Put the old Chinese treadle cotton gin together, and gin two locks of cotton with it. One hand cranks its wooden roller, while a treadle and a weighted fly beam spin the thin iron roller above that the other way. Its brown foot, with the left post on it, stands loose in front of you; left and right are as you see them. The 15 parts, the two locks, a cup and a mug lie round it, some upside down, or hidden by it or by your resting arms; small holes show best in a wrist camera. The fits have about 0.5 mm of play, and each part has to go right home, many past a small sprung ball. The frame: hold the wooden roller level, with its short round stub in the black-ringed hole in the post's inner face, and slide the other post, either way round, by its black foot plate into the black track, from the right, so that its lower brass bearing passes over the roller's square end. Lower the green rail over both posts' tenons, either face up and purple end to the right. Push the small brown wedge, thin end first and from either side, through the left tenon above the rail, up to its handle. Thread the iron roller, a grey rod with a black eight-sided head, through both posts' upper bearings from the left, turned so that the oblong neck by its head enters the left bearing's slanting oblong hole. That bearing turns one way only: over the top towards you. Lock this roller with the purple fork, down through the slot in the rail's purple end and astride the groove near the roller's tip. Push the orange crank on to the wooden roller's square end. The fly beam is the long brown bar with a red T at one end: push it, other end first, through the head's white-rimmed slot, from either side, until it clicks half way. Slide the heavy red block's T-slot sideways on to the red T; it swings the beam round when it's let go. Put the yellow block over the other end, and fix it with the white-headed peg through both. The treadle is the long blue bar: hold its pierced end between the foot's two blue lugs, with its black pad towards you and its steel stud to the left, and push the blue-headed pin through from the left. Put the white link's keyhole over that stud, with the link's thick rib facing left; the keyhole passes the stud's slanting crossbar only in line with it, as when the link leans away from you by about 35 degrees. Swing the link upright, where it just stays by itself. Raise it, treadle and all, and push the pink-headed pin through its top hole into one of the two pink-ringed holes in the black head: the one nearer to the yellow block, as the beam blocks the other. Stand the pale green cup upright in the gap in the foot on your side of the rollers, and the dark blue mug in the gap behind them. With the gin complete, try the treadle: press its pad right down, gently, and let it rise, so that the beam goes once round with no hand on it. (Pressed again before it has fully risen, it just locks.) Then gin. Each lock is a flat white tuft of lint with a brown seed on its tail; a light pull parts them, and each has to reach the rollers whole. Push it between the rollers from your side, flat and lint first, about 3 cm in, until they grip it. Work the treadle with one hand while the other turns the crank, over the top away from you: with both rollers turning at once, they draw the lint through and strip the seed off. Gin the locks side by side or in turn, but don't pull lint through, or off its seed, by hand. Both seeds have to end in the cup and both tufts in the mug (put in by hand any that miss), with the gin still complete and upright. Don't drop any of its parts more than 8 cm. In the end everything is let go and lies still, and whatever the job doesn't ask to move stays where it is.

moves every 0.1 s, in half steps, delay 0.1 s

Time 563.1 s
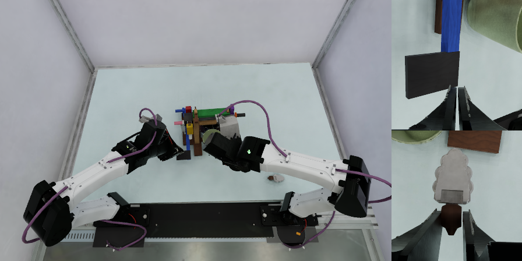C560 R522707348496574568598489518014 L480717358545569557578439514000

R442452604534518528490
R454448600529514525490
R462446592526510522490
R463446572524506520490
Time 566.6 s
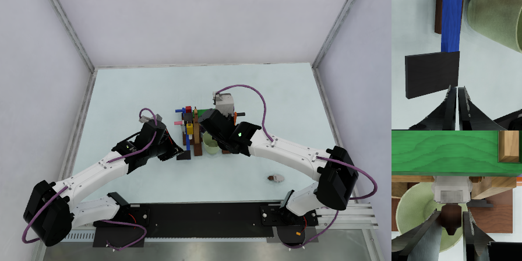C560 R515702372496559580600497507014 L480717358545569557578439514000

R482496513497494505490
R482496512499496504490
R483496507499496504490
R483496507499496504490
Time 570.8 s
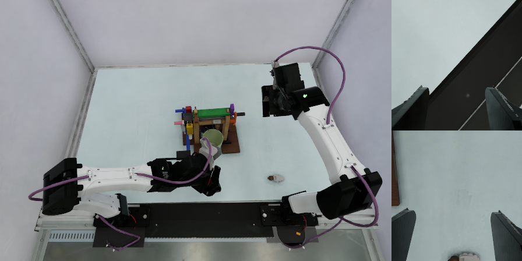C560 R569687379502580560600494505059 L516719323570566528563462432052

R618472490498470509500 L605478483536546485508
R616474491504470509500 L614478489536548485505
R615474493506470509500 L619480492536550483500
R605482495508472509500 L625482503535550481500
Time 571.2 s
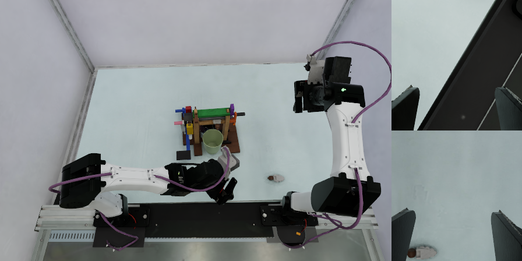C560 R593681379498578562600497507059 L528723320575563521547473416060

R595486495510472508500 L628484511535552481500
R574490492512474508500 L637486527537552479500
R560488493514476508500 L643486538536552477500
R536490495511480506500 L637490560536548475500
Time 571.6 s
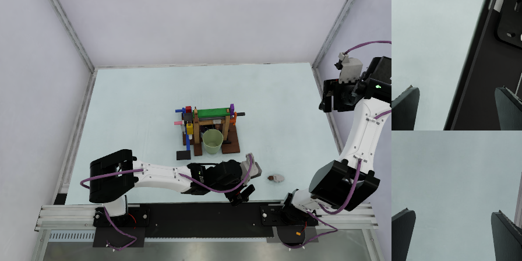C560 R611679378494575566599498511059 L546727321580560510524484404060

R520492496509482506500 L628490576534544475500
R500498498505486507500 L605486574530538476500
R491500498503488508500 L590480567527532479500
R487502498501490508500 L566476547521526480500
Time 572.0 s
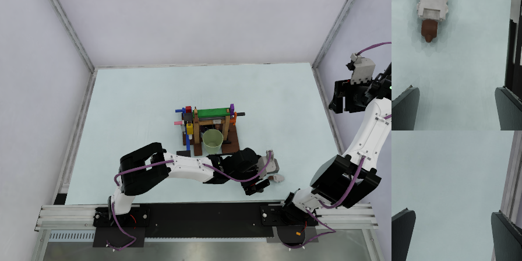C560 R615678378492572569599497515059 L559731330583556503509493401060

R487502498499492506500 L553472533517520483500
R489504496499494506500 L538472519512514486500
R491504496499496506500 L531472513508510486500
R491506496499496506500 L526470509506506487500
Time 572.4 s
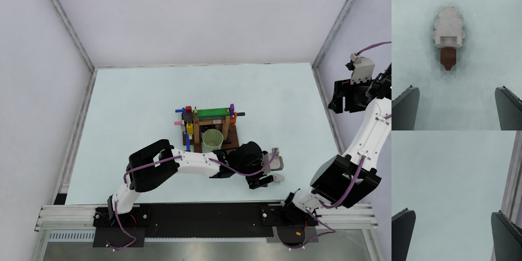C560 R614677378490572569598497517059 L564732334585553500501498400060

R493504497499498506500 L522472510506504489500
R496504499 L523472512506504489500
R498504498 L523472512504504489500
L520474510504502489500
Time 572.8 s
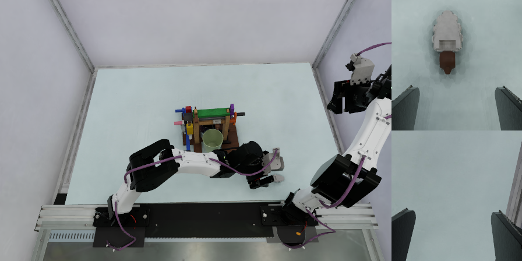C560 R613678378487572569598500519059 L566730334586551498498500400060

L512482508502502491500
L505494503
hold
hold
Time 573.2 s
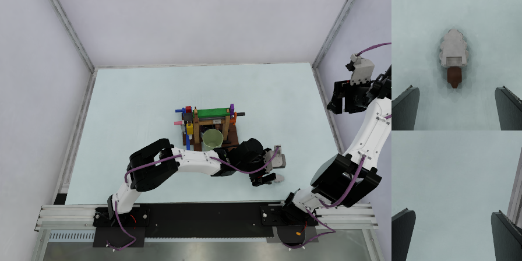C560 R613678378487572569598500519059 L568727335588548498498501400060

L498506498
L498506500
L498504500
L498504498
hold
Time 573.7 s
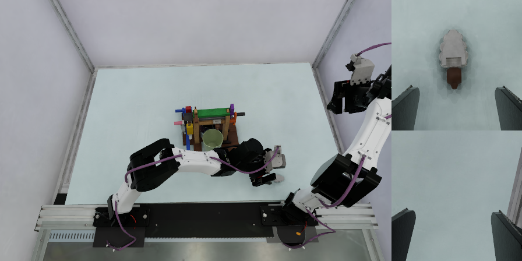C560 R613678378487572569598500518059 L568728335588548498497501400060

hold
L513516502500496502484
L525526502500494502484
L533532502500494500488
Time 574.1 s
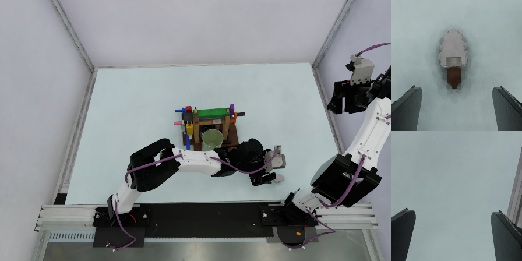C560 R613678378487572569598500518059 L568729336588548498497501400045

L527530503500492500500
L521520504500492498500
L519510503501492496500
L520500500501494494500
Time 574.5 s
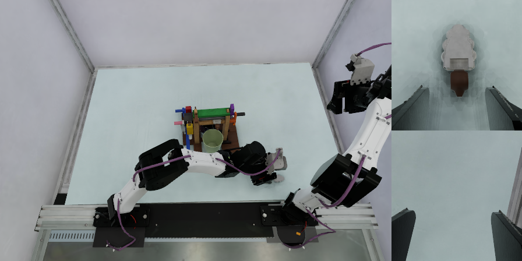C560 R613678378487572569598500518059 L570736337586550499499500400044

L516502499501494496500
L514504497501496496500
L512506498501496496500
L511508496
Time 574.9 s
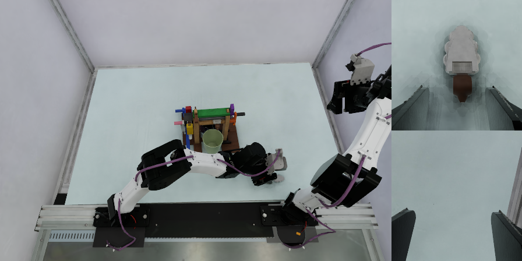C560 R613678378487572569598500518059 L571738337587549500500500400044

L509504496
L507502495
L505500495
L505500493
